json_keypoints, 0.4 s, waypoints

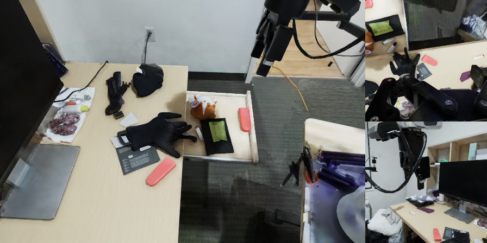R 347 -145 377, 14 27 -95, -20 95 24, 88. Camera 371 316 723, 19 -59 -78, -95 -31 0
{"arm": {"points": [329.8, -177.7, 491.0, 357.4, -196.6, 363.8, 336.3, -94.1, 389.7]}}

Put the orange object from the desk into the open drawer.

{"arm": {"points": [350.8, -149.6, 457.1, 368.6, -168.8, 332.4, 377.0, -85.3, 350.3]}}
